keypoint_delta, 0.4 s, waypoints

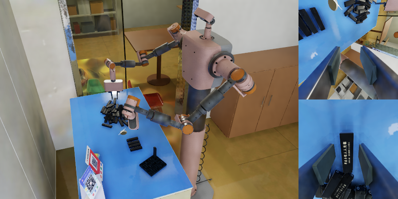R -284 1113 1652, -1 100 -1, 100 1 5, 34. L -76 921 1145, 11 69 72, -10 -71 70, 30. Camera 1141, 0 56 83, 100 0 0

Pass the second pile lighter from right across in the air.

R500507501504501501495501501 L500500500500503497500497503
